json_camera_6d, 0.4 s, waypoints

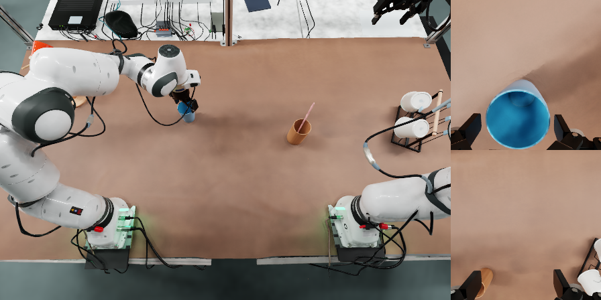R 545 -430 764, 1 28 96, 100 1 -1, 89. L -191 -204 1082, 0 36 93, 84 50 -20, 89. Camera 1038, -1 -36 -93
{"right": {"position": [0.545, -0.430, 0.764], "rotation": [0.009, -0.960, 0.280, 1.000, 0.007, -0.010], "gripper": 0.089}, "left": {"position": [-0.191, -0.204, 1.082], "rotation": [0.538, -0.787, 0.303, 0.843, 0.500, -0.197], "gripper": 0.089}}

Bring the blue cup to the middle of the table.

{"right": {"position": [0.545, -0.430, 0.764], "rotation": [0.009, -0.960, 0.280, 1.000, 0.007, -0.010], "gripper": 0.089}, "left": {"position": [-0.190, -0.200, 1.096], "rotation": [0.534, -0.789, 0.304, 0.845, 0.497, -0.196], "gripper": 0.089}}
